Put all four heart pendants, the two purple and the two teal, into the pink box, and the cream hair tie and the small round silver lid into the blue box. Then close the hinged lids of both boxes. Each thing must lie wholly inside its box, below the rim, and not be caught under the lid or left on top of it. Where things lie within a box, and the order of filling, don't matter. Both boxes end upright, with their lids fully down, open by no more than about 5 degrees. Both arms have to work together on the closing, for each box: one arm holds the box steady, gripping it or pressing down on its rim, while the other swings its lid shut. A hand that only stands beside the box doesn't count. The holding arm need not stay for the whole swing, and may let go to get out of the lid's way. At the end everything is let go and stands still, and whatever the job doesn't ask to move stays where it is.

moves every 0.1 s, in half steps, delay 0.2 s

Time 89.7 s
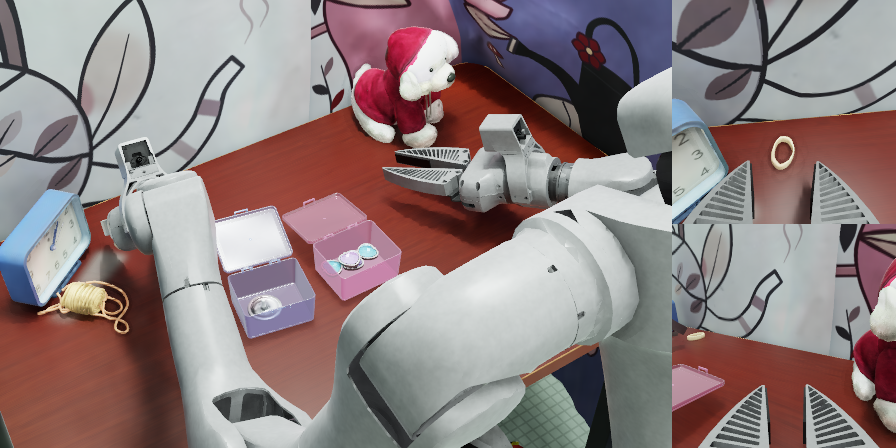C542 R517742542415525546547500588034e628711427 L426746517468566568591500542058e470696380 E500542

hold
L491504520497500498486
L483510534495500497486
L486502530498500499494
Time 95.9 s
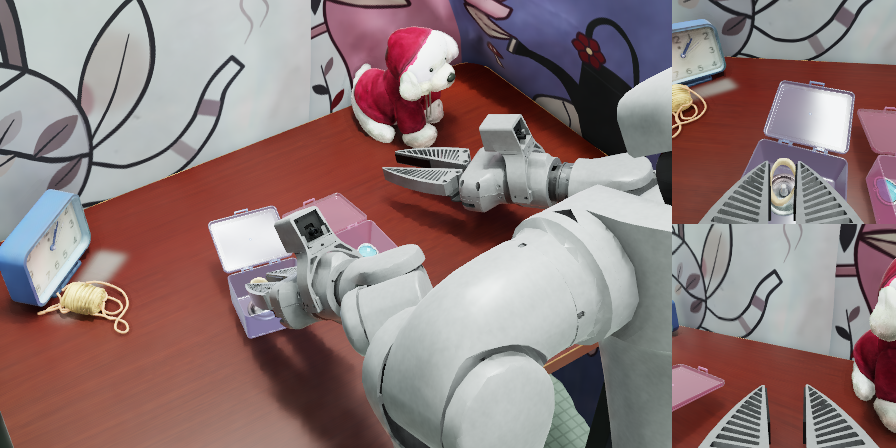C542 R517742542415525546547500588034e628711427 L473744482453563562580500560023e518713353 E500542

L502506501
L503504502
L503502500
L502502501
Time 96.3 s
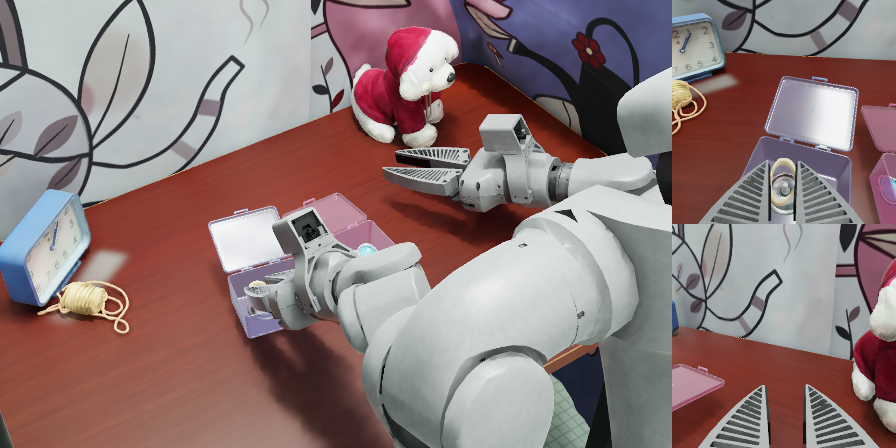C542 R517742542415525546547500588034e628711427 L472746482454564561580500560023e518713354 E500542

hold
L504502501
L504502501
L504502501
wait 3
L502500501500502500514
L502500501500502500508
L498500499500500500507
L496498499
hold
hold
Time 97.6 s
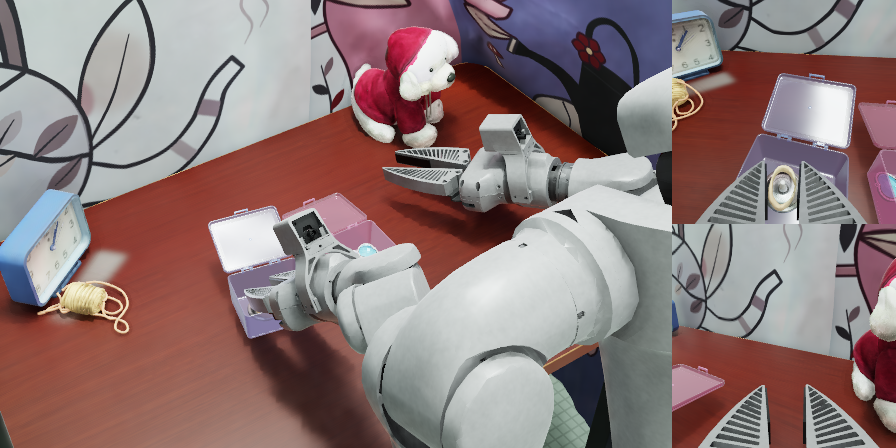C542 R517742542415525546547500588034e628711427 L473746482454565561580500560030e518713354 E500542

L505474496507500505500
L509450491513500509500
L527452492511500508500
L548466497507504505500
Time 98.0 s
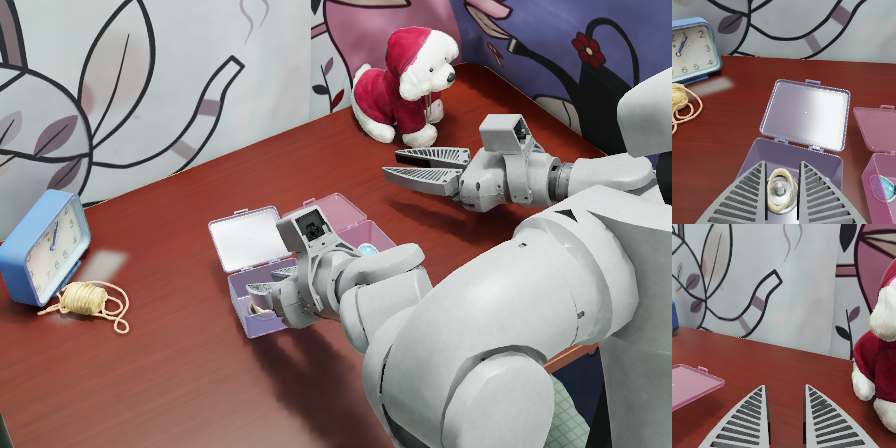C542 R517742542415525546547500588034e628711427 L475741483454561565581499559030e518713352 E500542

L545478502
L542486503502502501500e529498501
L545492505500504500500e534498504
L547496506
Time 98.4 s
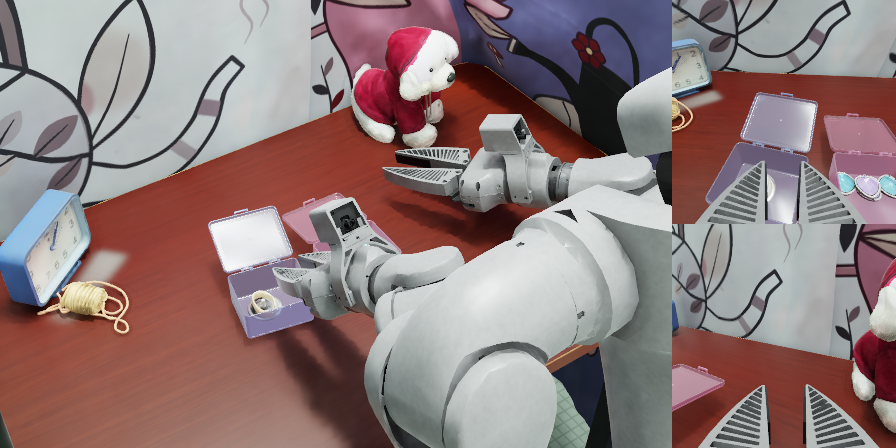C542 R517742542415525546547500588034e628711427 L485736483454558568583499556030e521712349 E500542

L537498504500502497500
L520500502
L516502502498502499500
L516502499
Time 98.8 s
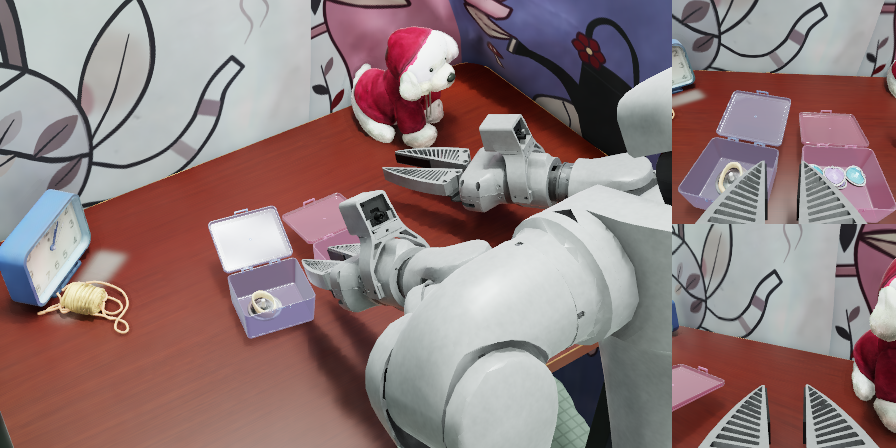C542 R517742542415525546547500588034e628711427 L493735485457558569584497554030e525712350 E500542

Re498500499 L508502499e509500501
L504500498e512498501
L510502500
Re500500500 L507504500e497500500
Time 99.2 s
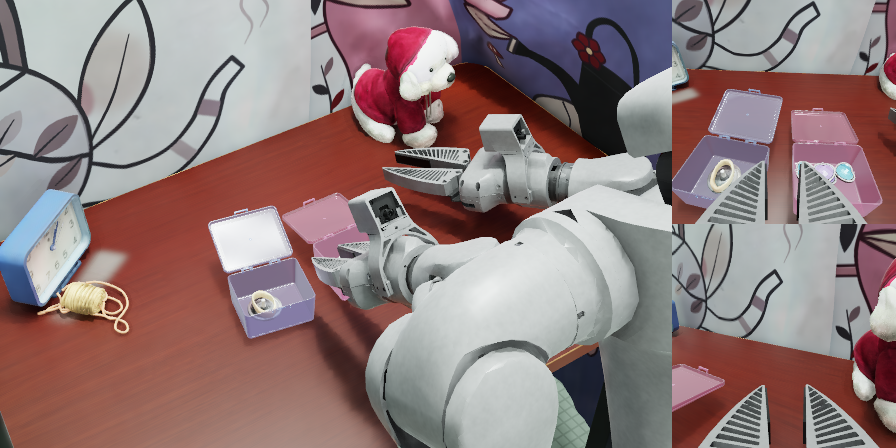C542 R517742542414525545547500588034e628711427 L495735485458558570585497553030e526712351 E500542

L502504497
L504500501500502500500
Re500500500 L503498502e497500500
L504498501
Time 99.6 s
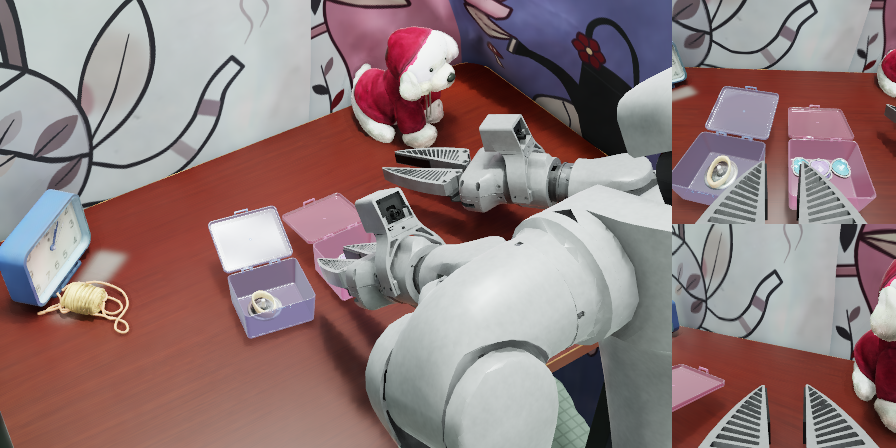C542 R517742542414525545547500588034e628711427 L497735485459559569585497553030e527712351 E500542

Re500500500 L504500501e498500503
L506500502
L506498502
hold
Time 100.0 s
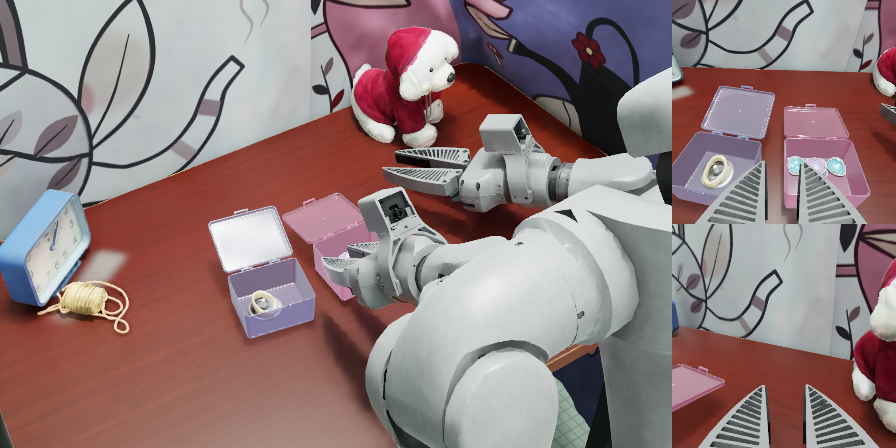C542 R517742542415525545547500588034e628711427 L499735486459559570585497552030e527712351 E500542

hold
L496500499
L496500499
hold
hold
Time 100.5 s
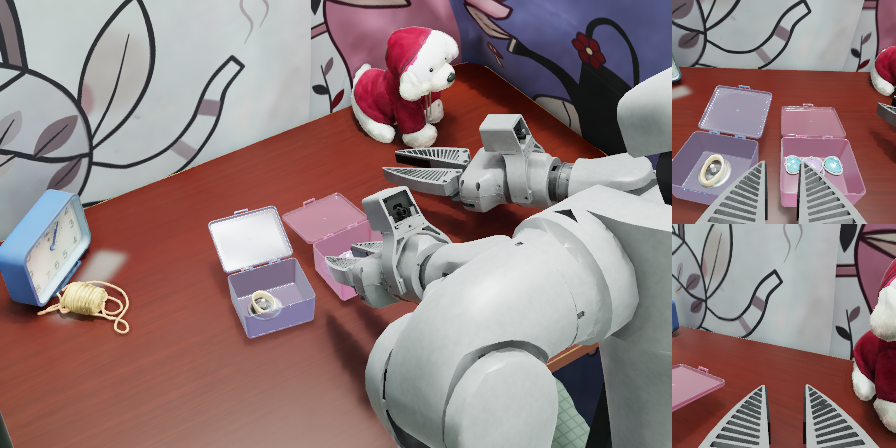C542 R517742542415525545547500588034e628711427 L499735486460559570585497552030e527712352 E500542

hold
R485518504502500501540 L492512511497500500487
R471536506502500501540 L484524523494502498487
R473526503500500500540 L491516520497502498494
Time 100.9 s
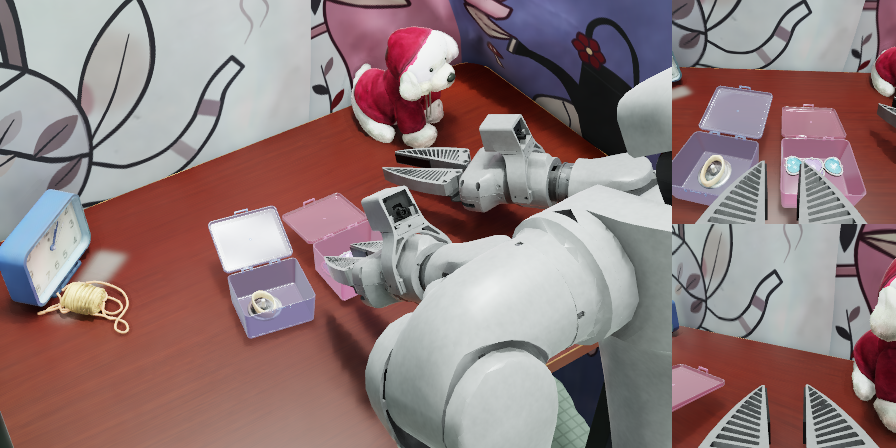C542 R517743543415525546547499588042e627711427 L499735486459559569585497552027e527712352 E500542

R475516504500500500540 L498512516
R472522502500500500538 L500516514500502497500
R472522502500500500520 L497516515
R480512501502500501507 L502508511
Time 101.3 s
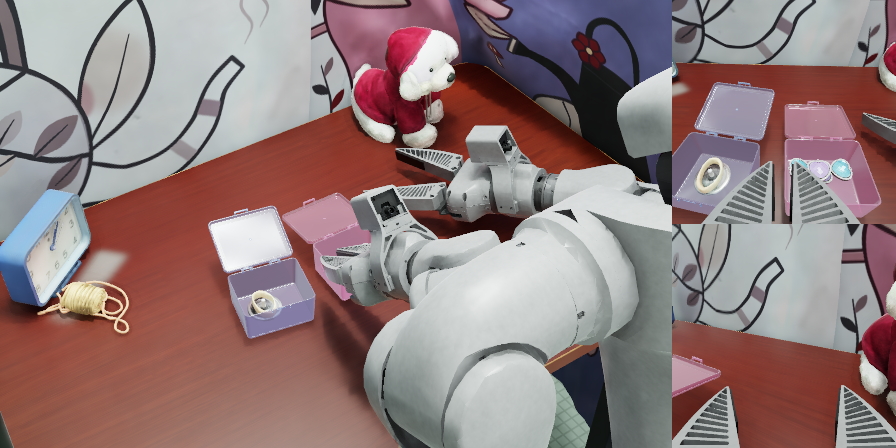C542 R513748544415525546547499588105e624712428 L496739489460561568585498552016e526713356 E500542

R481506496 L503506510
R480506493 L501508508
R480504493 L501510508
R486502495 L503506507
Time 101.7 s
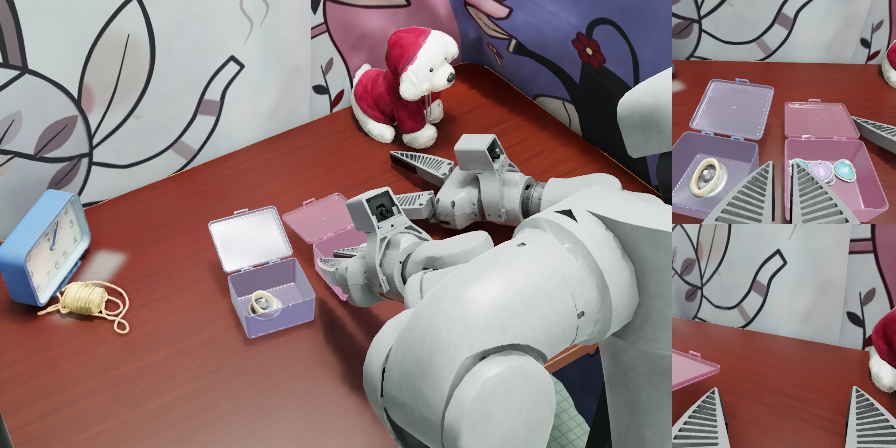C542 R510751544415525546548499588118e621713429 L495741490460561568585498552016e525713356 E500542

R486500495 L503504507
R486500492 L503504507e508500506
R486500492 L503506507e508500506
R485500494 L500508503
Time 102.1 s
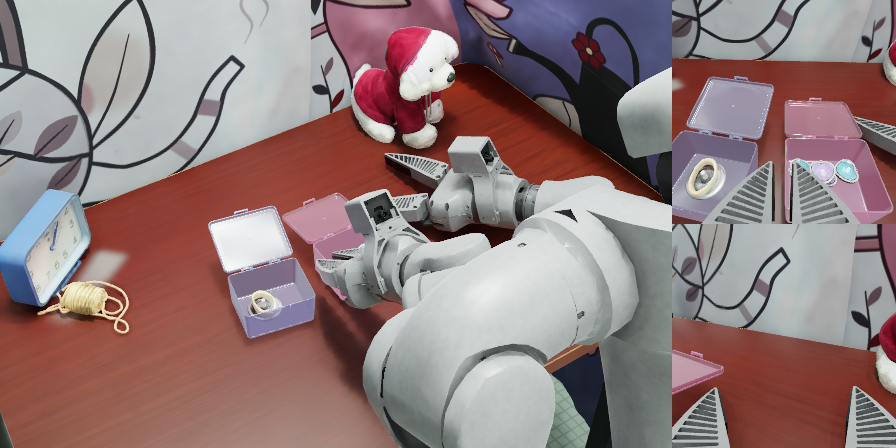C542 R508752543415525546548499588118e620713429 L495743491460561568585498552016e524713356 E500542

R483500493 L499508502
R487500494 L500504500
R493502495
R495502497
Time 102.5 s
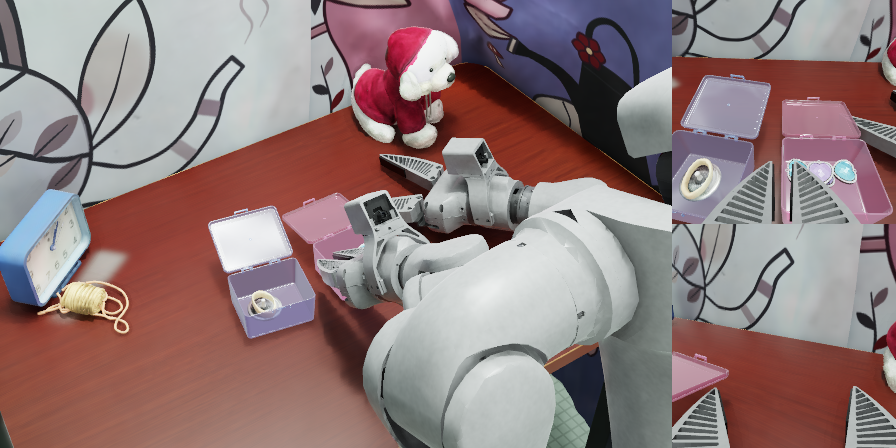C542 R506752542415524546548498588118e619713429 L495744492461561568585497552016e525713357 E500542

R495500497
R495500497
R495500497
R497500498
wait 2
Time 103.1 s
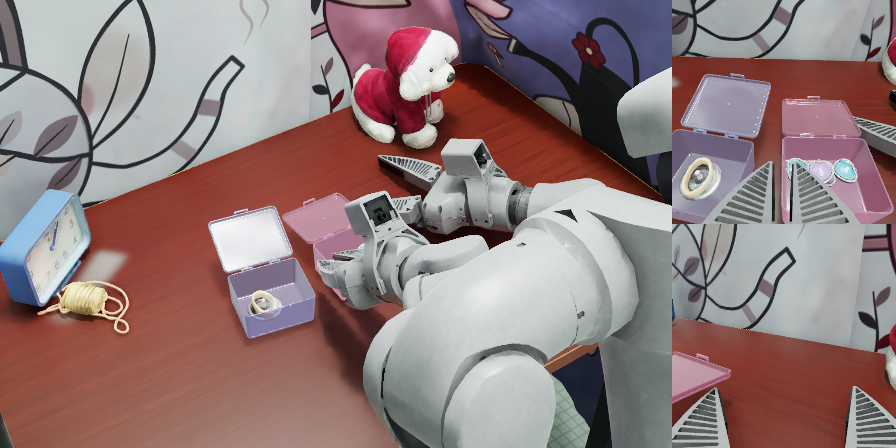C542 R505752542415524546547499588118e619713429 L495744492461561568586497552016e525713356 E500542

hold
L500500500498500499484
L500500500498500499484
hold
hold
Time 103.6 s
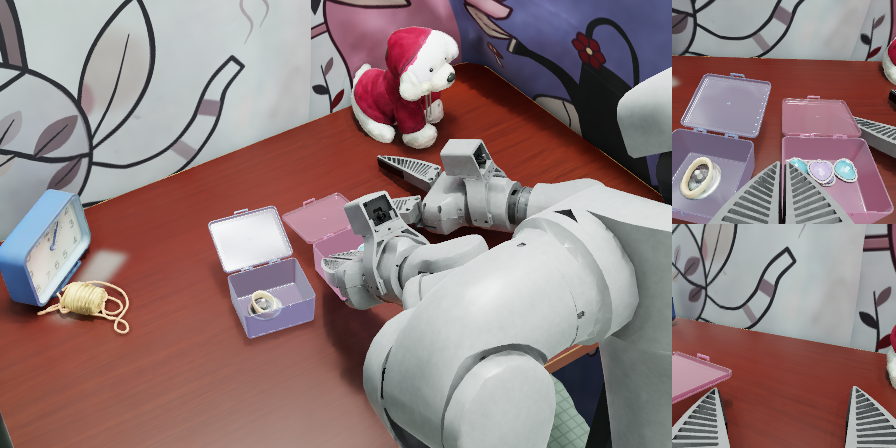C542 R505752542415524546547499588118e619713429 L495744492461562568585497552002e525713357 E500542

hold
hold
hold
hold
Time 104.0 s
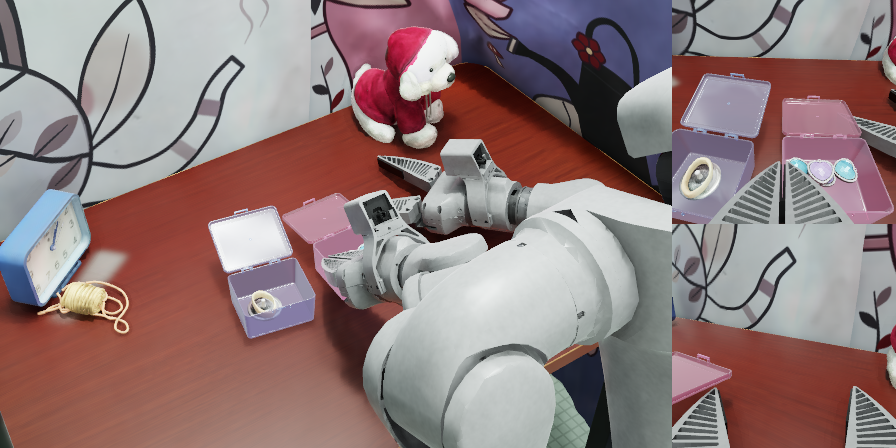C542 R505752542415524546547499588118e619713429 L495744492461562568586497552001e525713357 E500542

R497478505
R493456510
R497440508
R505436503
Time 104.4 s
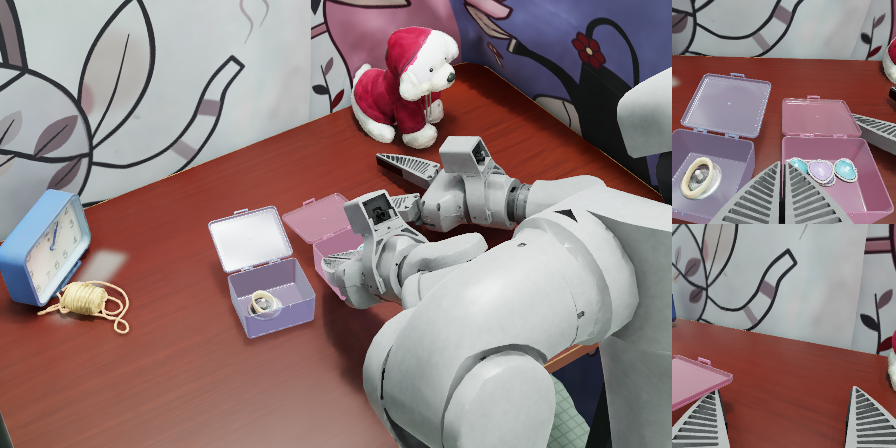C542 R504749542415525546547499588118e619713429 L495744492461562568585497552001e525713357 E500542

R514442488
R521450478
R527460465
R532470459
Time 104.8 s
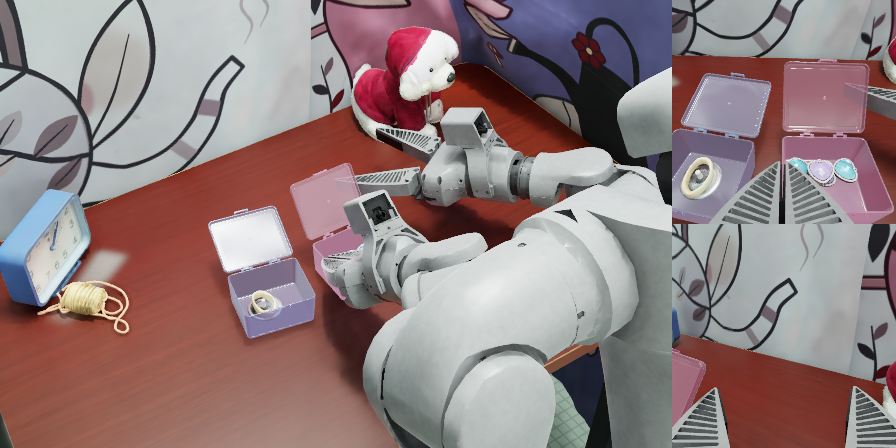C542 R505735540415524546547498588118e622713427 L495744492461562568585497552001e525713357 E500542

R522488472
R523496475e510496468
R525496471e511494464
R525498468
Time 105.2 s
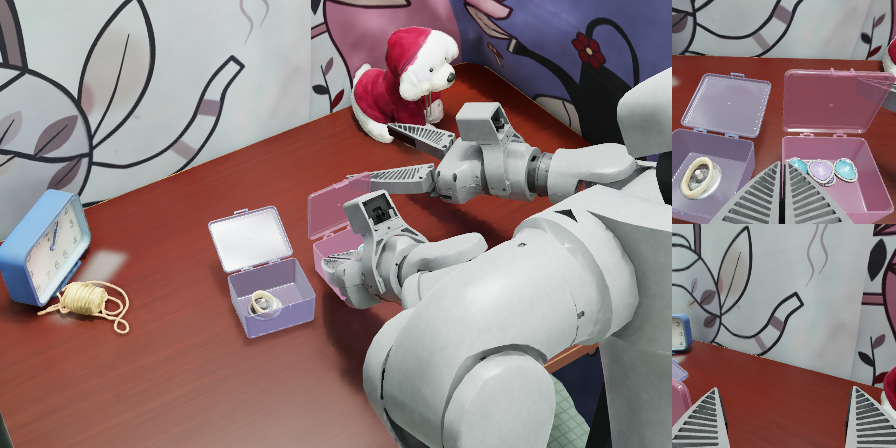C542 R508731535415524546547498588118e626712422 L495744492461562568585497552001e525713357 E500542

R517502480
R516504484
R518504486
R516504487
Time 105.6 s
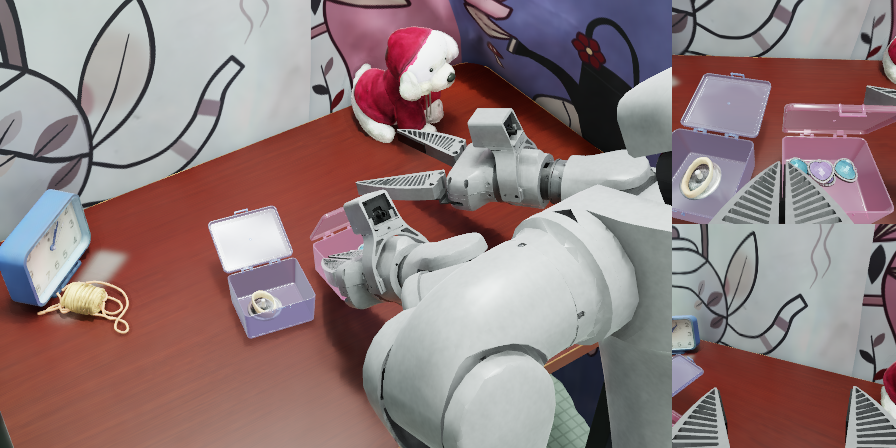C542 R512730529414524546547499588118e629710417 L495744492461562568585497552001e525713357 E500542

R514502490
R513502492
R512502494
R512502494
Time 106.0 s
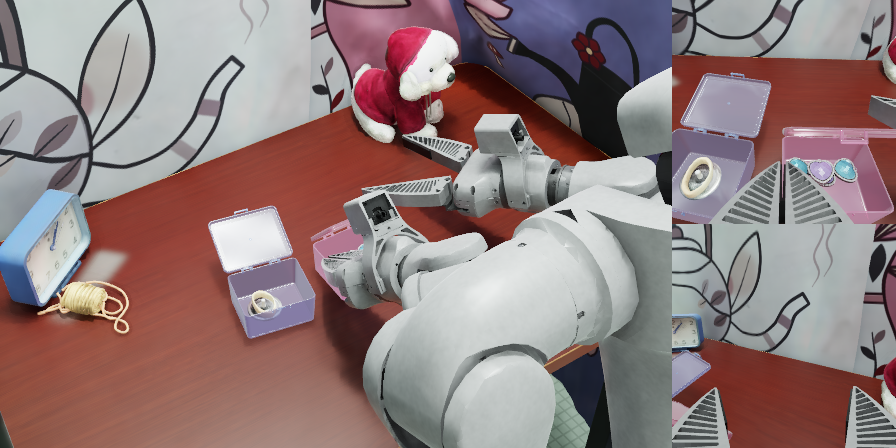C542 R513730527414524546547499588118e631710414 L495744492461562568585497552001e525713357 E500542

R512502494
R510502497
R509500501
R508500503
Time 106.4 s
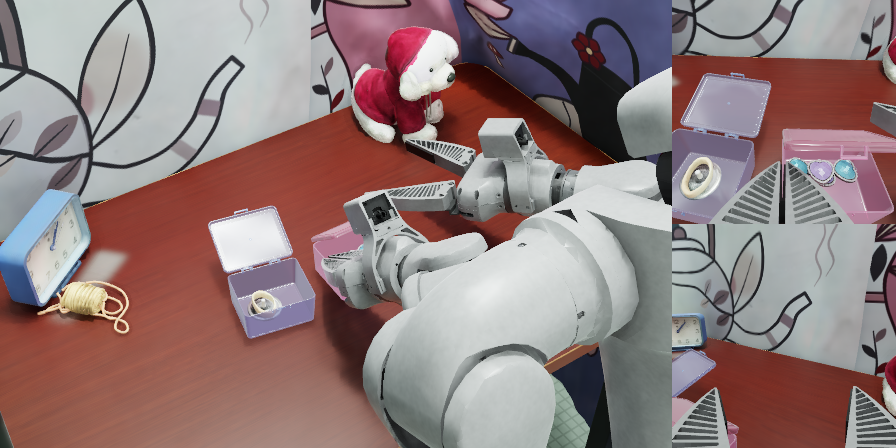C542 R514730525414524546547499588118e631709412 L495744492461562568585497552001e525713357 E500542

R508502503
R507502505
R507502505
R505502503
hold
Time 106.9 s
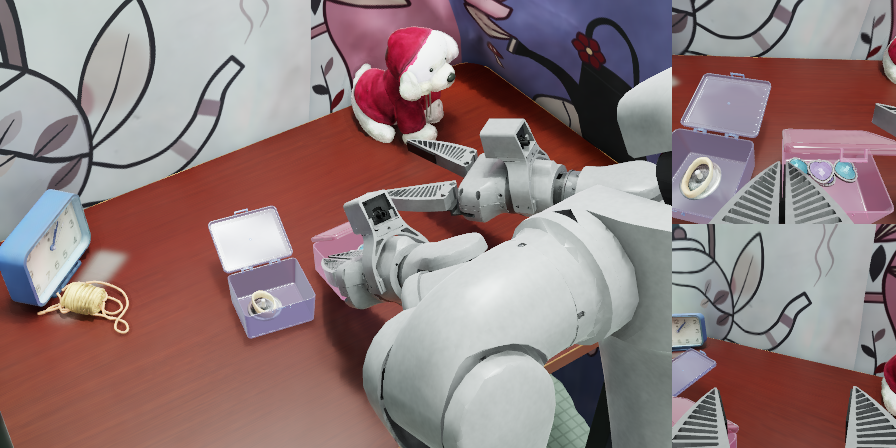C542 R515730525415524546547499588118e632709412 L495744492461562568585497552001e525713357 E500542

hold
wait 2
L499500502500500500516
L499500502500500500516
L500500500500500500513
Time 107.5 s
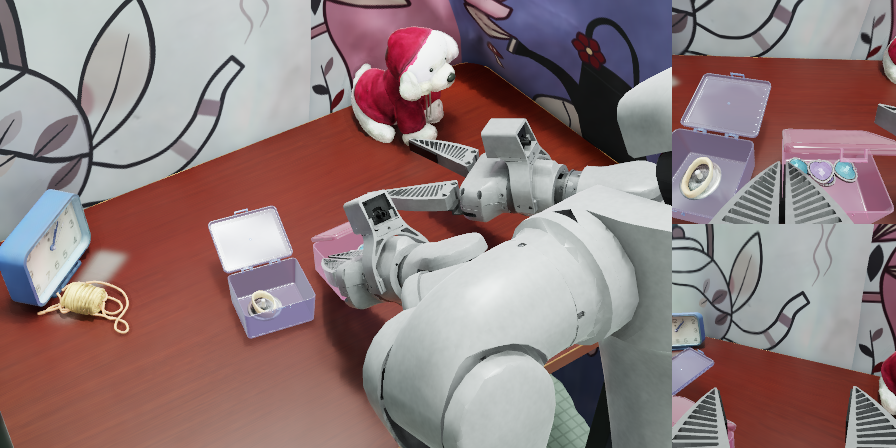C542 R515730525415524546547499588118e632709412 L495744492461562568585497552002e525713357 E500542

hold
hold
hold
hold
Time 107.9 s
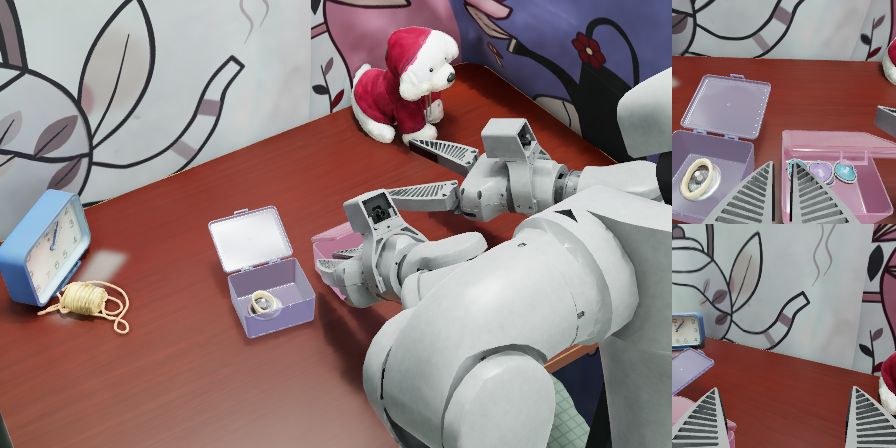C542 R515730525415524546547499588118e632709412 L495744492461562568585497552016e525713357 E500542

Re500500500 Le490502497
L510484483
Re500500500 L504480483e499500492
L513474475
R506504487 L503466458503504502500
R516510474 L494460447507506505500
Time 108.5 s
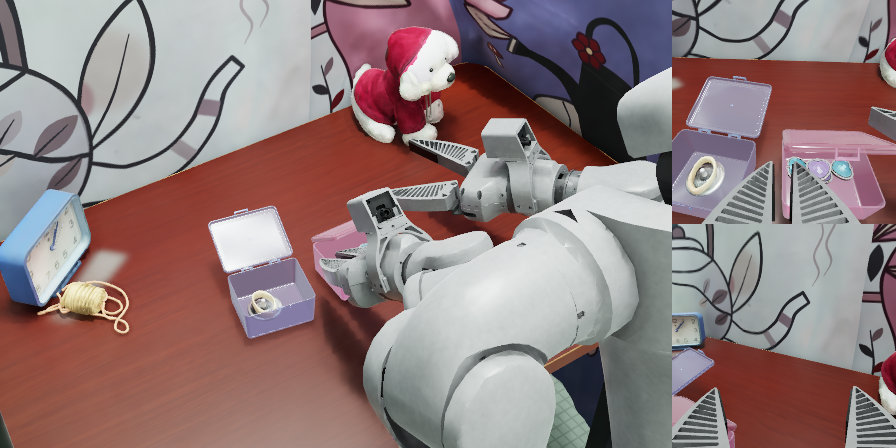C542 R515730525415524546547499588118e632709411 L497740489461562568585497552016e524713354 E500542

R516514474 L468480448503508502500
R512516479 L451496455500510500500e460490442
R510516483 L443500460499512502500
R506512487 L464500475500508500500
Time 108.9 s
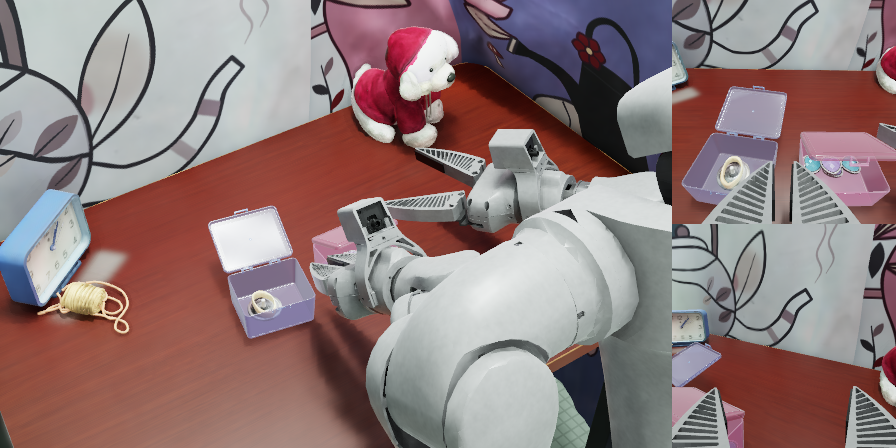C542 R518732522415524546547498588118e634707408 L492735481462559571587497548016e521712346 E500542

R505512489 L464500475500508500500
R505512486 L455500470500510500500
R505514486 L454500468499510502500
R502512487 L467500474500510500500
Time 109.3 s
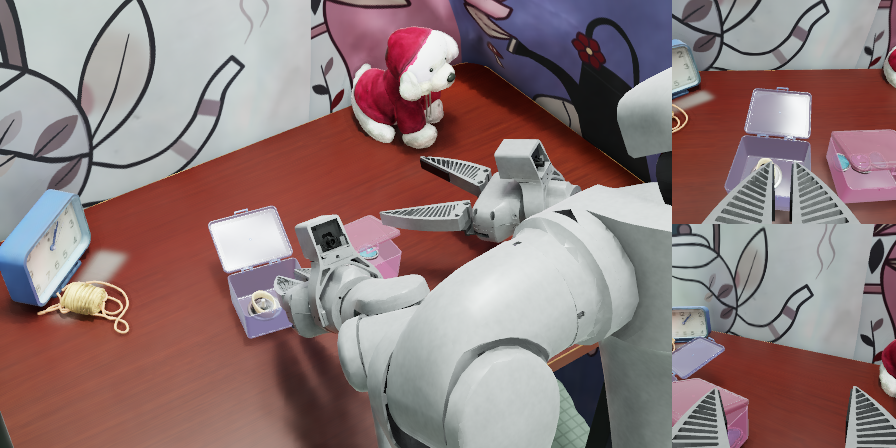C542 R520735519415524546548498588118e635706405 L479735474467559574590497542016e512709336 E500542

R500510490 L474500482500508500500e458478466
R499508492 L479498485e461480472
R496506492 L476498488499504502500
R496504492 L481500489
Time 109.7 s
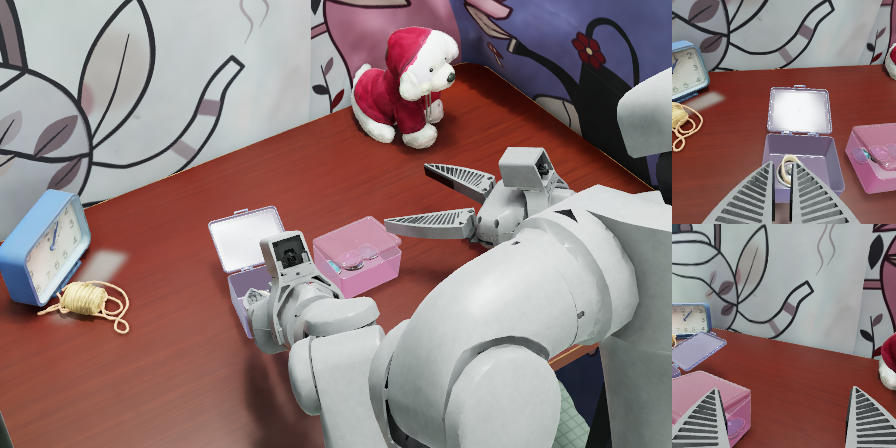C542 R521737518415524547548498588118e636706404 L474735470471559575592497538016e506706330 E500542

R496504492 L487500494
R497504493 L493500495
R496502492 L496502495501504498500e472480480
R496502492 L496502495e467478477
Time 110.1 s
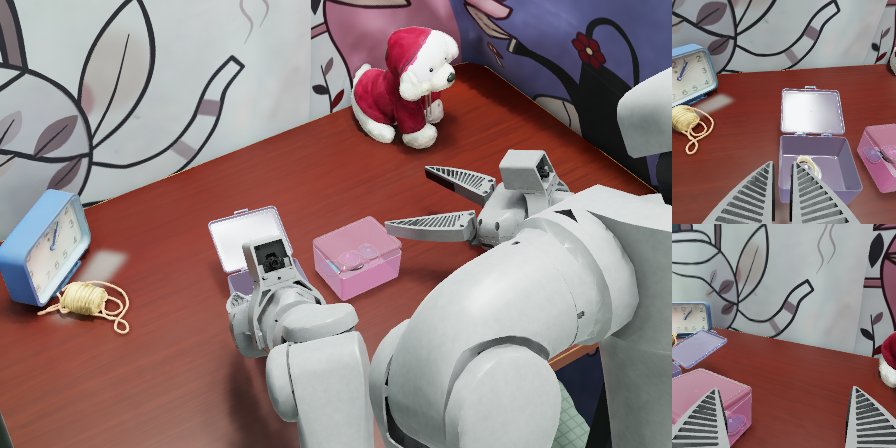C542 R521737518415524547548498588118e636705404 L469734468471559575593498537016e501703326 E500542

R496504492 L492500497
R497508490
R498508489
R499506492 Le483492496
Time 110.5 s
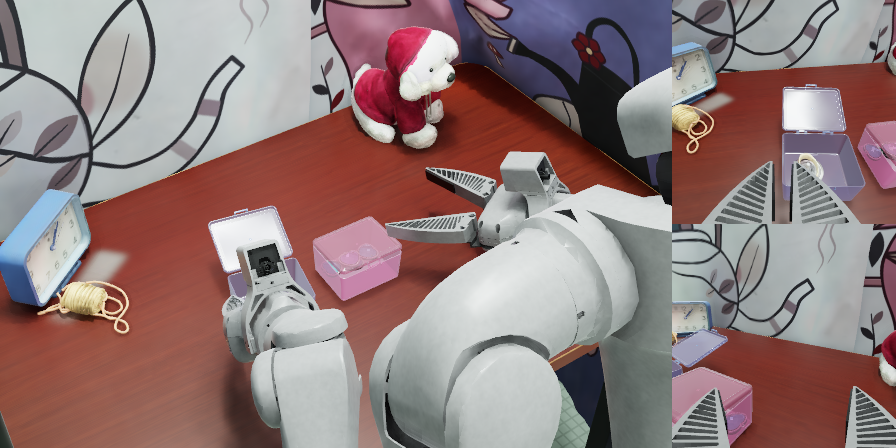C542 R521738518415524547548498588118e636705403 L469735467473559576594498535016e498701324 E500542

R496502495 Le483492496
R495502494
R495500494
R495500494
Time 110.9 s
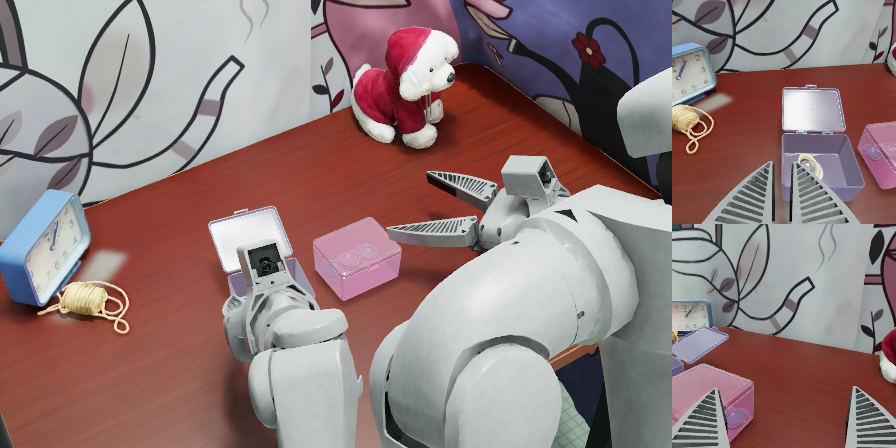C542 R521739517415524547548498588118e636705403 L469735467473559576594497535016e496700324 E500542

hold
hold
hold
hold
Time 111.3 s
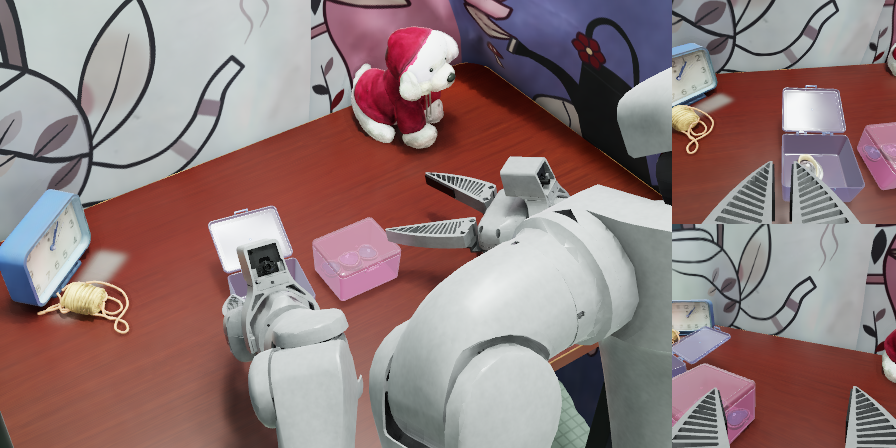C542 R521739516415524546547499588118e636705403 L469735468473559576594497535016e496700324 E500542

hold
hold
R492482504497500498500
R484464508496498495500
R459472523497496490500
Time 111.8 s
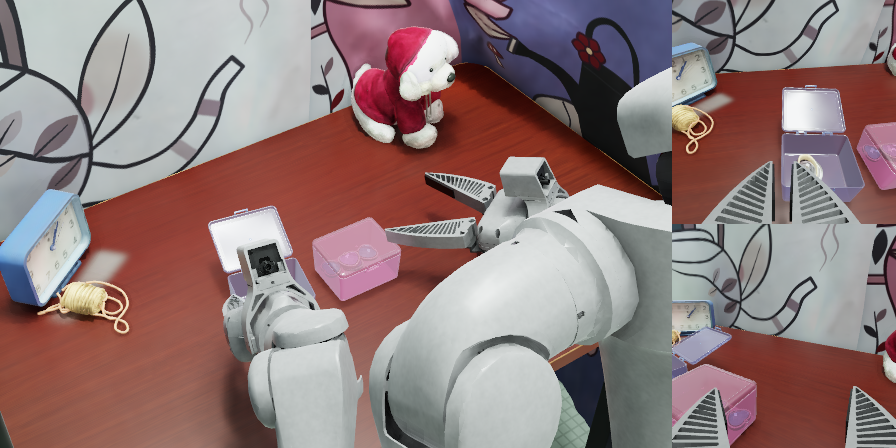C542 R520738516415526546547499588118e635706405 L469735468473559576594497535016e496700324 E500542

R443492536495496487500
R432498538493496485500
R432496540496496485500
R438496539498496486500
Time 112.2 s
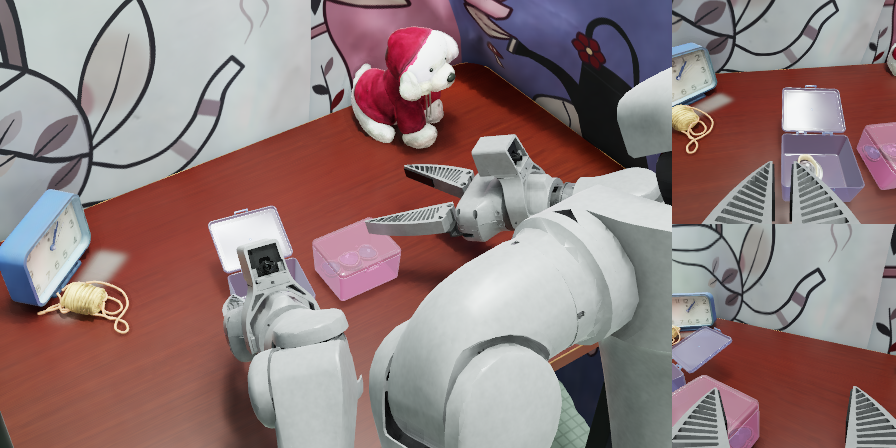C542 R512737519416534542545500589118e632709412 L469735468473559576594497535016e496700324 E500542

R449496537496496488500
R458496532497498490500
R472494522e463506535
R479496519498498496500
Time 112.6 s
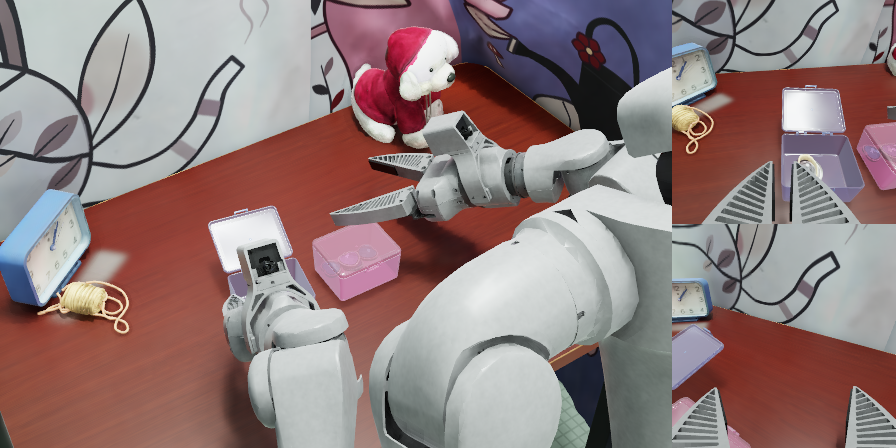C542 R501739524419544538542499591118e623712427 L469735468473559576594497535016e496700324 E500542

R476498513
R478496514498498496500
R483498510
R487496511500500497500
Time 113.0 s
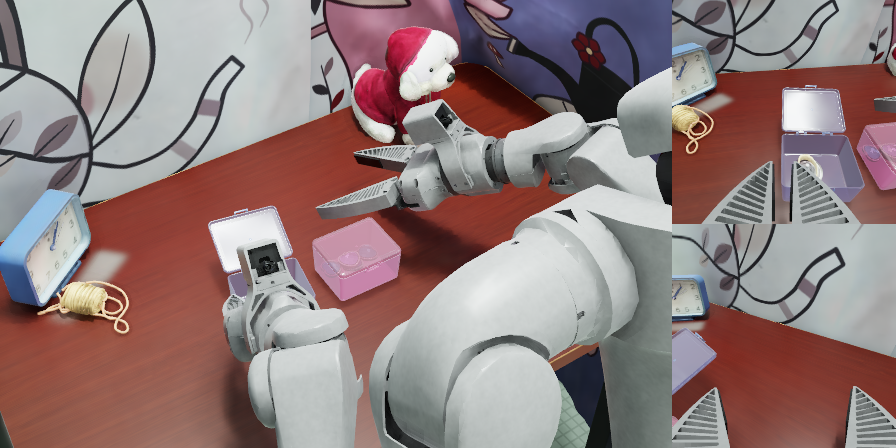C542 R496739527420547537541499591118e617713433 L469735468473559576594497535016e496700324 E500542

R489498509
R490498510500500497500
R490500510
R490498510500500497500
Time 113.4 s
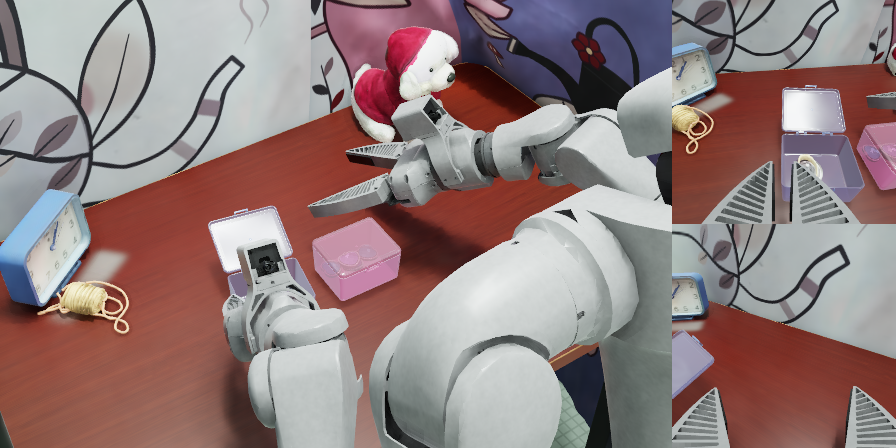C542 R494739528420549536541500591118e614713436 L469735468473559576594497535016e496700324 E500542

R493498507
R495496507
R499498504
hold
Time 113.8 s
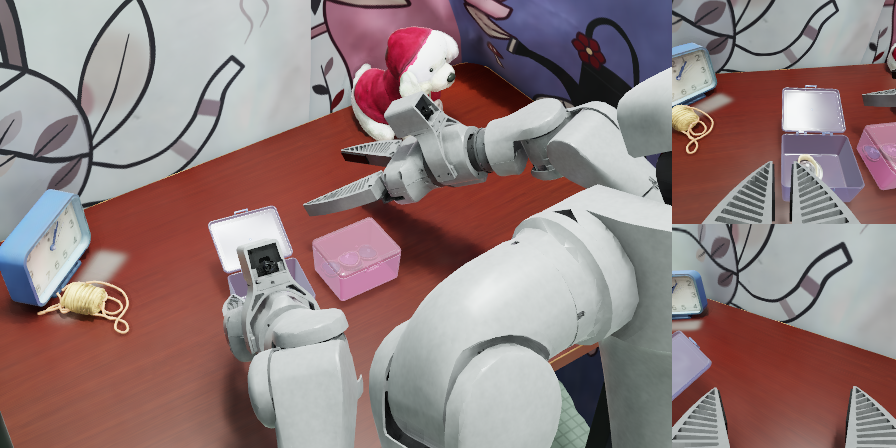C542 R492739529421550535541499591118e612713438 L469735468473559576594497535016e496700324 E500542

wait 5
R484518506 L496512512497498500500
R470536508 L492524526496498499500
R473522503 L492518519
R475516504 L491516513497498500500
R470518504 L495520511496498499500e472496515
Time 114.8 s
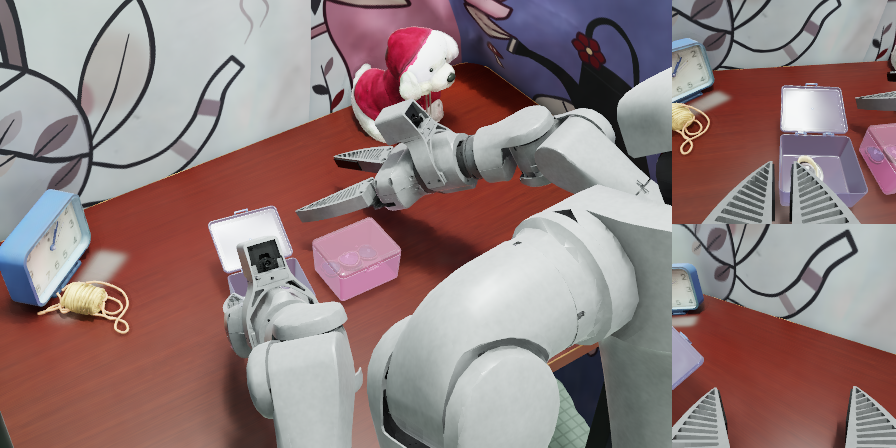C542 R489743530421551536541499591118e610713438 L468737471473560575593497536016e495702328 E500542

R472520502 L493518510e468494514
R482510502 L491506509
R483504500 L497508508
R480502498 L500510507
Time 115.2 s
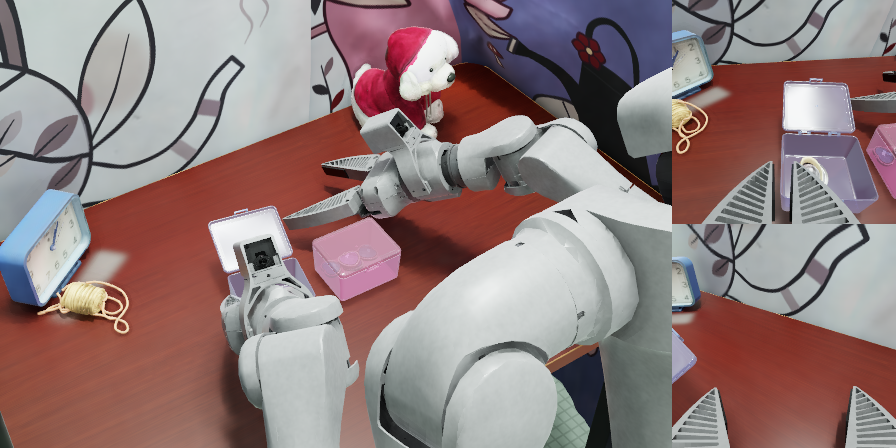C542 R485747531421551536541499591118e607713439 L467740473472562574593498537016e491702330 E500542

R481500496 L498510506e478490499
R487498498 L498506503e477488498
R488498496 L497506500
R488498496 L499506502
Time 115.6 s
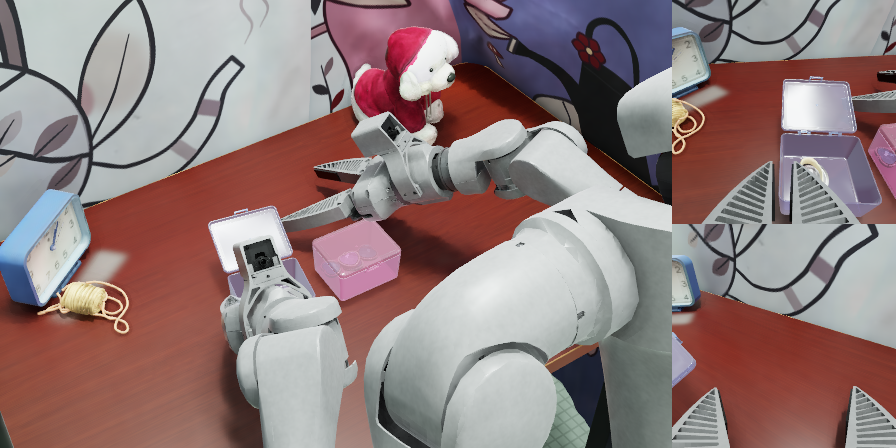C542 R482749531421551536541499591118e605713439 L467742474472562574593497537016e489701331 E500542

R486496495 L500508503
R485496497 L502508504
R486498495 L499506504e484492501
R491498496 L499504502e483490500
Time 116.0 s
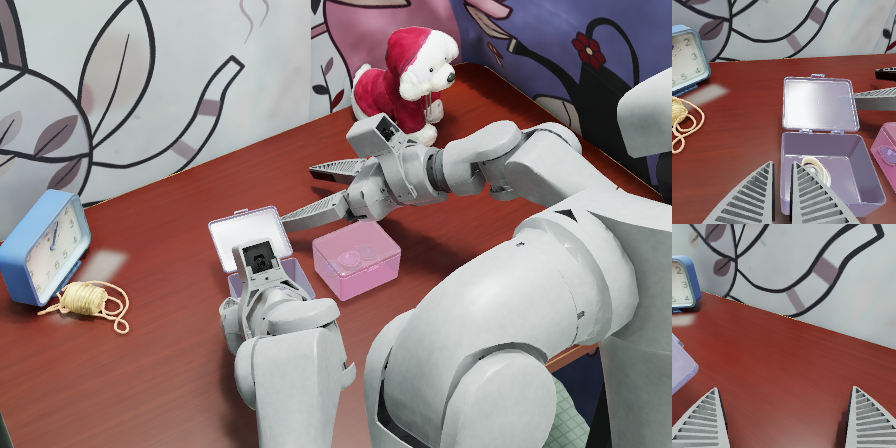C542 R480749530421551536541499591118e604713439 L467743474472562574593497537016e487700330 E500542

R494498498
hold
hold
R497498498
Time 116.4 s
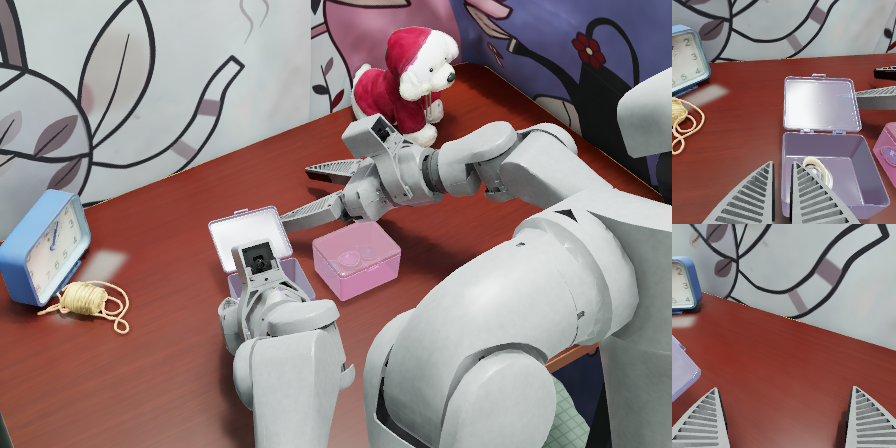C542 R479749530421551536541499591118e603713439 L466744475472562574593498537016e485699330 E500542

R497498498
hold
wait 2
L500500500500500500484
L500500500500500500484
